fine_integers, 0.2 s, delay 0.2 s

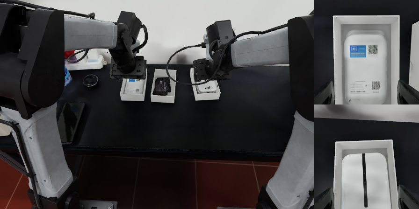R 452 -129 71, 61 7 -79, 11 -99 0, 67. L 430 131 71, 40 0 -92, 0 -100 0, 67. Camera -89 0 563, 63 6 -78, 5 -100 -3
45182,-12940,7071,-29308,-1616,-10073,6744,43044,13125,7052,-30757,-9,-6390,6663

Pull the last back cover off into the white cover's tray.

41338,-13941,14685,-29097,-1582,-10499,8368,39741,14009,14880,-30719,-156,-7051,8326
